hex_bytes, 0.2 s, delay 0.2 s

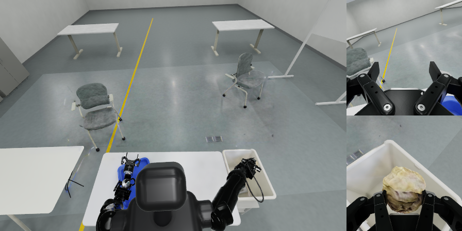R 610 1156 545, 55 73 42, 70 -12 -70, 55. L -369 1143 643, 3 2 100, 95 30 -3, 87. Camera 1338, -2 73 69, 100 2 0

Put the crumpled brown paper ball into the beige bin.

80480380680080080069C800800800800800800000
